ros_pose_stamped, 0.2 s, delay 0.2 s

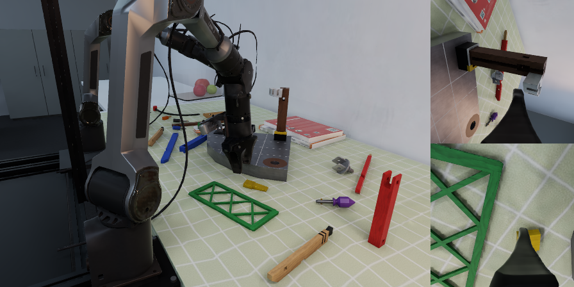R 303 -129 49, 10 -3 -99, 83 55 6, 46. L 471 126 223, 62 -66 -42, 28 -31 91, 46. Camera -46 -676 337, 42 84 -34, 89 -45 0
right_pose: {position: {x: 0.3027, y: -0.1286, z: 0.0489}, orientation: {x: 0.476, y: 0.878, z: 0.009, w: 0.051}}
right_gripper: {position: 0.0462}
left_pose: {position: {x: 0.4709, y: 0.1255, z: 0.2229}, orientation: {x: 0.785, y: 0.306, z: 0.202, w: 0.500}}
left_gripper: {position: 0.0460}

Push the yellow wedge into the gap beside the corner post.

right_pose: {position: {x: 0.3007, y: -0.1434, z: 0.0640}, orientation: {x: 0.452, y: 0.888, z: -0.013, w: 0.085}}
right_gripper: {position: 0.0473}
left_pose: {position: {x: 0.4708, y: 0.1255, z: 0.2231}, orientation: {x: 0.785, y: 0.306, z: 0.202, w: 0.500}}
left_gripper: {position: 0.0466}
